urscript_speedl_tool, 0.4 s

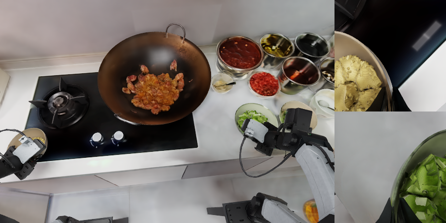R 318 692 246, -32 85 41, 43 -26 86, 6. L -483 706 176, 14 85 50, 74 24 -63, 7. Camera 783, 0 89 46, 100 0 0

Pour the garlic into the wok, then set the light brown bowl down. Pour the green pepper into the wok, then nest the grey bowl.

speedl(in_tool([0.003, 0.000, -0.003, 0.01, 0.00, 0.00]), a=5) # right
rq_move(255) # right
speedl(in_tool([0.004, 0.000, -0.003, 0.00, 0.00, 0.00]), a=5) # left
rq_move(255) # left
